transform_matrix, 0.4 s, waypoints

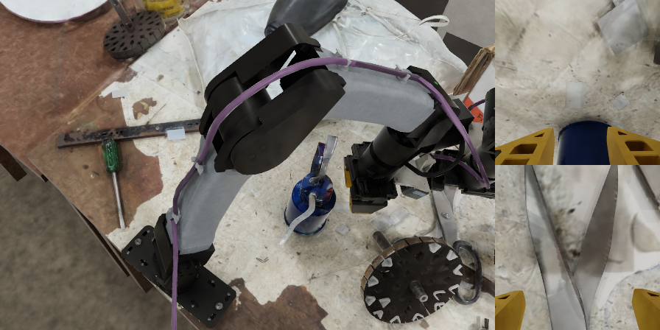R 420 -57 34, 21 13 -97, 48 -88 -1, 70. L 283 70 58, -10 14 -99, -77 -64 -1, 33. Camera -110 0 729, 42 32 -85, 61 -79 0
right matrix: 0.850 0.481 0.214 0.420 0.462 -0.877 0.133 -0.057 0.252 -0.014 -0.968 0.034; gripper: 0.070
left matrix: 0.635 -0.766 -0.099 0.283 -0.754 -0.642 0.137 0.070 -0.169 -0.012 -0.986 0.058; gripper: 0.033

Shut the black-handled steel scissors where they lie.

right matrix: 0.857 0.470 0.212 0.423 0.454 -0.883 0.121 -0.052 0.244 -0.007 -0.970 0.031; gripper: 0.069
left matrix: 0.622 -0.770 -0.139 0.278 -0.753 -0.637 0.163 0.080 -0.214 0.003 -0.977 0.048; gripper: 0.032
